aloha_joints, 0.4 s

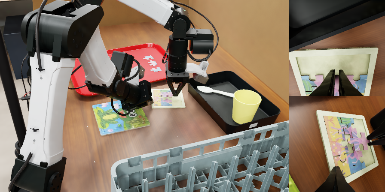R joints 52 117 51 24 22 -29, 334 85 18, 71 33 -63, 70 -45 56, 0. L joints -18 133 106 -62 0 -2, 424 96 29, 1 -2 -100, -30 -95 1, 7. Camera 101 -631 570, 23 78 -58, 96 -28 0
[-0.320, 2.320, 1.852, -1.082, 0.006, -0.028, 0.08, 0.904, 2.038, 0.898, 0.423, 0.390, -0.504, 0.00]

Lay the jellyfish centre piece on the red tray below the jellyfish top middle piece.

[-0.322, 2.242, 1.861, -1.086, -0.005, -0.029, 0.02, 0.906, 2.051, 0.919, 0.387, 0.394, -0.500, 0.00]
